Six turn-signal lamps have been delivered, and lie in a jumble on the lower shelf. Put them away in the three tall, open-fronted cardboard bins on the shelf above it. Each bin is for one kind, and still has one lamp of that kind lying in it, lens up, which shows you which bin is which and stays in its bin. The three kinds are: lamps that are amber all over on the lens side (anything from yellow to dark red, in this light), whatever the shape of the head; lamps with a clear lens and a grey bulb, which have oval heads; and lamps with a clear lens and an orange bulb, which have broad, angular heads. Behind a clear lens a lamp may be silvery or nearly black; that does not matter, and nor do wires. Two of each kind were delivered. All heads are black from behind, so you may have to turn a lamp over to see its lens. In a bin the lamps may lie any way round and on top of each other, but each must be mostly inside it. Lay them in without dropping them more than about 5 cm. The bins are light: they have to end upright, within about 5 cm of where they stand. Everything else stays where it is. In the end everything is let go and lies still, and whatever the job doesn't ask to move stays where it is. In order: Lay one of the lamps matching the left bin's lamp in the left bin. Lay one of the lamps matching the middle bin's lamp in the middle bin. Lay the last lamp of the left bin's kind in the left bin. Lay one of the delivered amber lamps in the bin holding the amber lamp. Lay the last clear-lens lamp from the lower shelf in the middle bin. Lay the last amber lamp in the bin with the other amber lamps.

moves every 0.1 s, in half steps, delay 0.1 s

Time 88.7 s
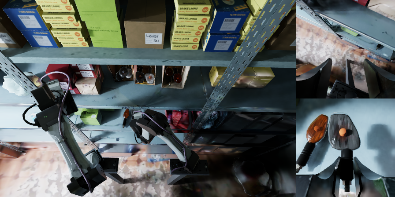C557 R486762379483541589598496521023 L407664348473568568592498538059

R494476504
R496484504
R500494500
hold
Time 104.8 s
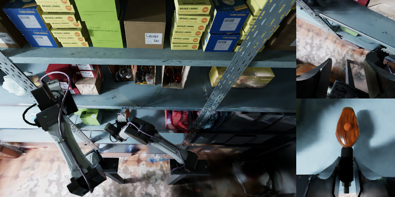C557 R462768381513541590599494489023 L407664348473568568592498538059

R494424504
R500450500
R504462498
R504462500
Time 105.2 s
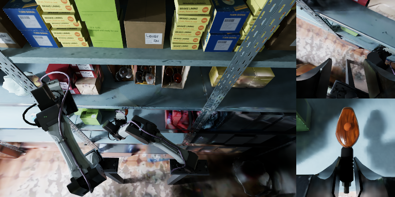C557 R461764381512541591599496489023 L407664348473568568592498538059

R502460500
R500460500
R500460500
R500460502
R500460502
R500460500
R500460500
R500460500
R500460502
R500460502
R500460502
R500460500
R500460500
R500460500
R500460502
R500460502
R498460502
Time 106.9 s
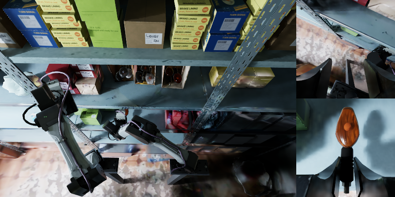C557 R461764381513541590599495489023 L407664348473568568592498538059

R496460502
R496460502
R496458502502502504490
R507446482
R516432459504500502490
R527412433508498502490
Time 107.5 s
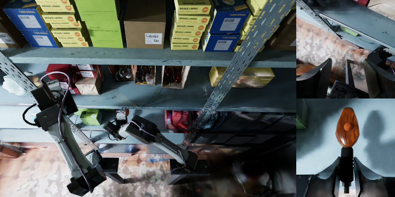C557 R465763379514542590599492489023 L407664348473568568592498538059

R526398413510496503490
R531386400512496505490
R537380402514496507490
R552376409514496505490
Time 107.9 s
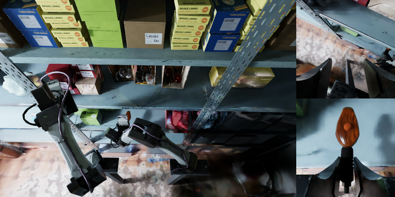C557 R470749360506542591600492497023 L407664348473568568592498538059

R560376415512496503490
R564374421512496503490
R566374423510494503490
R572374426510492501490
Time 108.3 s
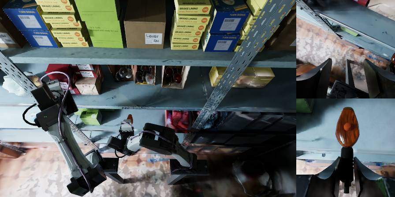C557 R477731346498540592600495504023 L407664348473568568592498538059

R577376428510490500490
R583378436510490498490
R589380441512490497490
R598380457512492495490
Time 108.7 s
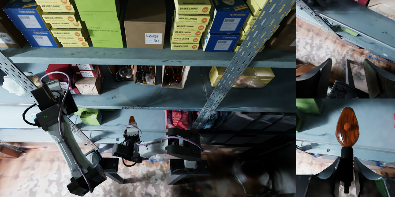C557 R484714335488539591599500513023 L407664348473568568592498538059

R603380469512492495490
R610380491512498493490
R614384506512502491490
R624398532511510481490
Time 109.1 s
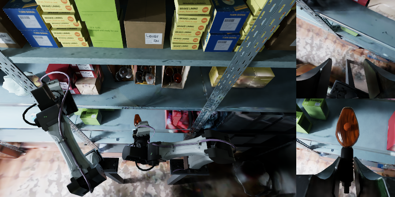C557 R496694331481536591598507518023 L407664348473568568592498538059

R627408550509516478490
R624418570501520476490
R616422574495522478490
R598430577489518483490
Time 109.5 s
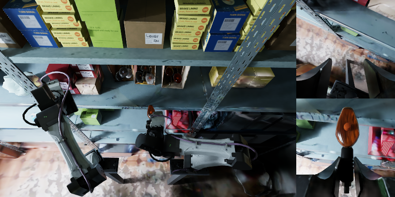C557 R517680343498536593600499503023 L407664348473568568592498538059

R584438578487514487490
R569438591492510494490
R555430601498510504490
R536424616507504512490
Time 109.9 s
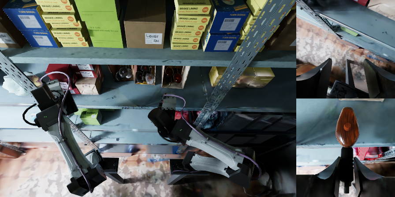C557 R531675356513543589599493489023 L407664348473568568592498538059

R519420631515500515490
R499432644519492513490
R488436653523488513490
R482440659523486513490
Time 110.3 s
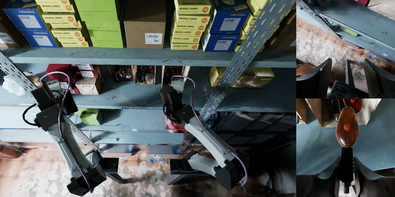C557 R539672379519544588598494482023 L407664348473568568592498538059

R484438661525486513490
R488442653521488511490
R491448643517488511490
R496472612504492510490
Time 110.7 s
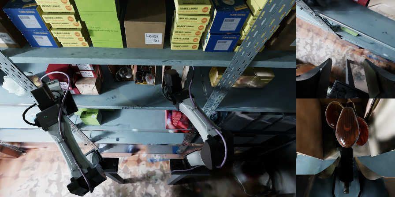C557 R540672401517546587598495483023 L407664348473568568592498538059

R502498584495496510490
R502510550494498508490
R501520526494500506490
R497516510496498504490
